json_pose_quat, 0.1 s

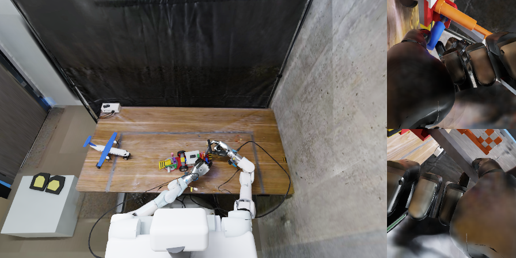R 534 -164 163, -13 99 -9, -99 -13 1, 12, tips -24 -150 235, -24 -170 236, -7 -144 142, 13 -146 138, 32 -150 128. L 475 -156 79, 74 -30 -60, 36 -57 74, 12, tips -28 159 228, -32 181 230, -12 152 144, 5 158 133, 24 162 123. Camera -106 -29 1373, 55 -2 -83, -2 -100 2
{"right": {"position": [0.534, -0.164, 0.163], "rotation": [0.443, -0.554, 0.490, 0.508], "gripper": 0.012, "thumb": [-0.024, -0.150, 0.235], "index": [-0.024, -0.170, 0.236], "middle": [-0.007, -0.144, 0.142], "ring": [0.013, -0.146, 0.138], "little": [0.032, -0.150, 0.128]}, "left": {"position": [0.475, -0.156, 0.079], "rotation": [0.314, 0.827, 0.338, 0.321], "gripper": 0.012, "thumb": [-0.028, 0.159, 0.228], "index": [-0.032, 0.181, 0.230], "middle": [-0.012, 0.152, 0.144], "ring": [0.005, 0.158, 0.133], "little": [0.024, 0.162, 0.123]}}

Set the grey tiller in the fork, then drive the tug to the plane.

{"right": {"position": [0.535, -0.164, 0.163], "rotation": [0.443, -0.553, 0.490, 0.507], "gripper": 0.000}, "left": {"position": [0.485, -0.151, 0.078], "rotation": [0.311, 0.824, 0.345, 0.324], "gripper": 0.000, "thumb": [-0.028, 0.158, 0.228]}}
